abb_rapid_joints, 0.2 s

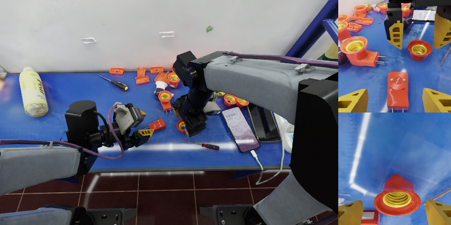R joints 26 106 71 -54 -11 91, 279 -55 35, -9 17 -98, -91 -42 1, 60. L joints -7 88 15 38 51 30, 270 66 60, 42 -84 -36, -90 -44 -3, 51. Camera 52 5 546, 46 -2 -89, -3 -100 1
T_ROB_R: MoveAbsJ [26.5,106.4,70.6,-54.4,-11.2,91.5], vmax, fine, tool0;
T_ROB_R: g_MoveTo 59.7;
T_ROB_L: MoveAbsJ [-6.8,88.1,15.4,38.3,51.2,29.7], vmax, fine, tool0;
T_ROB_L: g_MoveTo 51.1;

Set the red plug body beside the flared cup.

T_ROB_R: MoveAbsJ [26.0,99.2,79.8,-71.2,-3.2,81.2], vmax, fine, tool0;
T_ROB_L: MoveAbsJ [-3.2,68.7,27.0,-4.1,46.8,40.6], vmax, fine, tool0;
T_ROB_L: g_MoveTo 51.7;
